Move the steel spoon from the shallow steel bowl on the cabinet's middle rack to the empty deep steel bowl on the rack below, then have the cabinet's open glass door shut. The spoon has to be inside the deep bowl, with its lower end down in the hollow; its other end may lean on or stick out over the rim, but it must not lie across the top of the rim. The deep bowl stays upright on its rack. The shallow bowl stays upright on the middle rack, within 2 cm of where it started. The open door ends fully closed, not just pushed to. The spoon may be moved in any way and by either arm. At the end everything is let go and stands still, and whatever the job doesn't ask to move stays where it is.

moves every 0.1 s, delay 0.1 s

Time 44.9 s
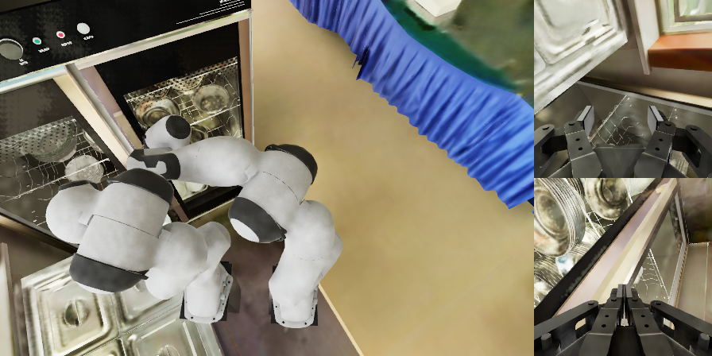C561 R393712398440574530505541409007e507625312 L337746328422562499438422498061e440619291

R518491488499499499529
R509498494498499499517
R503503498498500499506
R501504501
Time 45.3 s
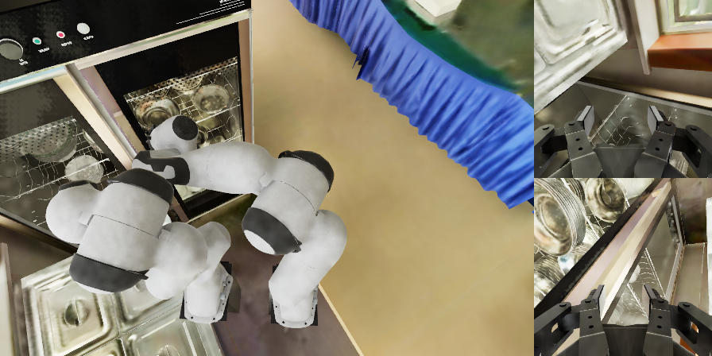C561 R398707394440574530505541409042e513622306 L337746328422562499438422498061e440619291

R500503501
R499502502
R499501502
R498500502
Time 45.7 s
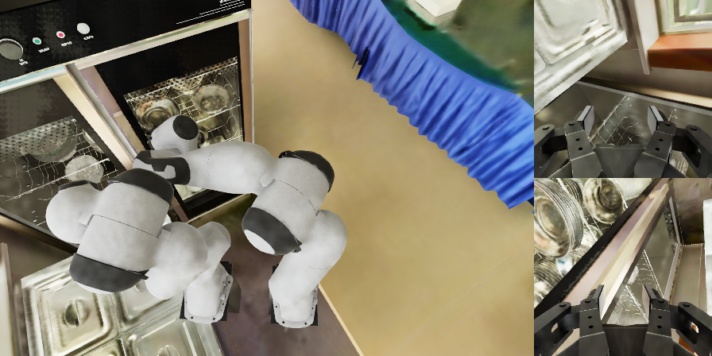C561 R399708394441575529506540409042e513622306 L337746328422562499438422498061e440619291

R498499501
R497499501
R497499501
R497499501
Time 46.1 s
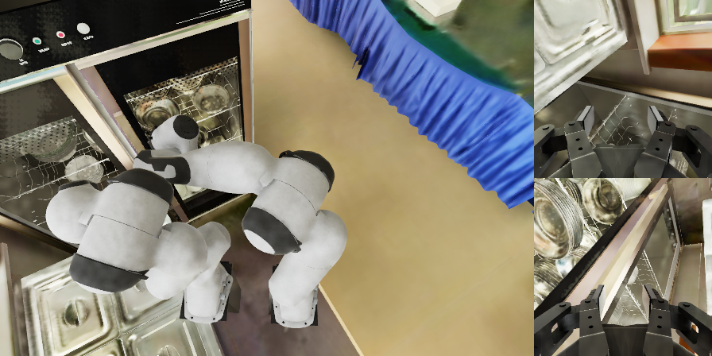C561 R399708394441575529505540408042e513622307 L337746328422562499438422498061e440619291

R497499501
R498500501
R498501501
R499502501
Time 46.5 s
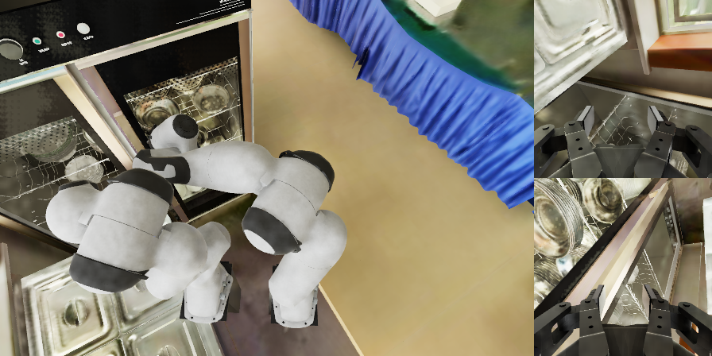C561 R399708394441575529505540408042e513622307 L337746328422562499438422499061e440619291

R499502501
R499502501
R499502501
hold
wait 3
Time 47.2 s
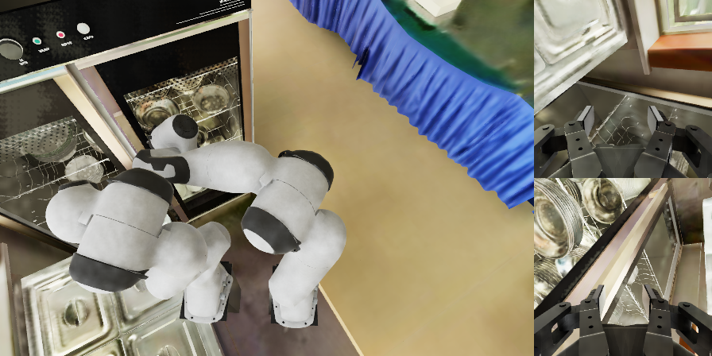C561 R399708394441575529505539408042e513622307 L337746328422562499438422499061e440619291

hold
hold
hold
hold
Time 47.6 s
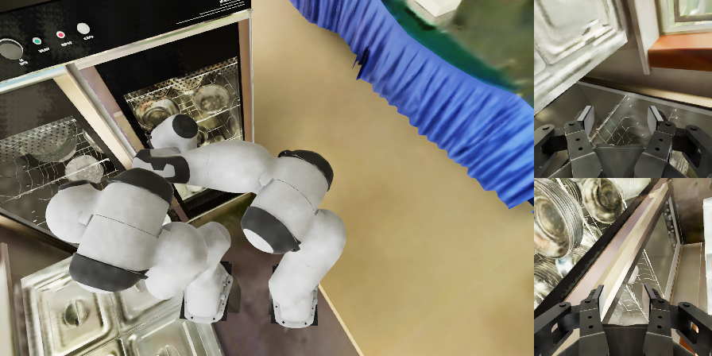C561 R399708394441575529505539408042e513622307 L337746328422562499438422499061e440619291

hold
hold
hold
hold
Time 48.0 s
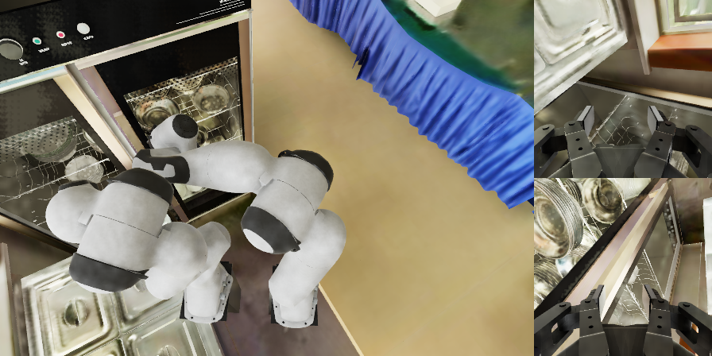C561 R399708394441575529505539408042e513622307 L337746328422562499438422499061e440619291

hold
hold
hold
hold
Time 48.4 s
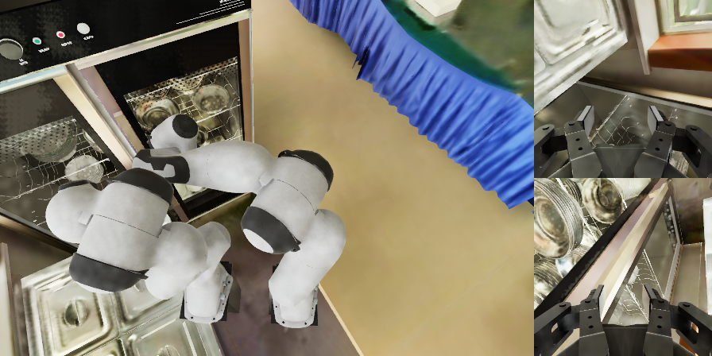C561 R399708394441575529505539408042e513622307 L337746328422562499438422499061e440619291

done
